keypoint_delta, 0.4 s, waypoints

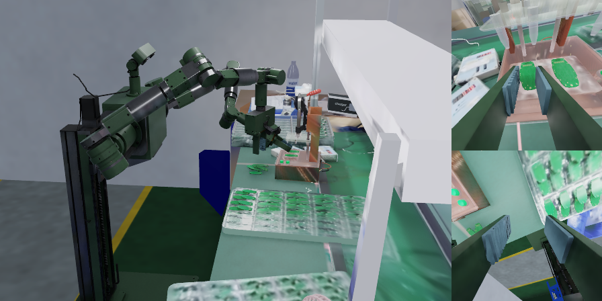R 127 650 1799, 0 100 0, -54 0 -84, 45. L 266 726 2029, 85 50 -18, -28 12 -95, 21. Camera 824, 0 34 94, 100 0 0

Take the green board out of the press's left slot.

R500500500498500496503500504 L498496503500499503498501494
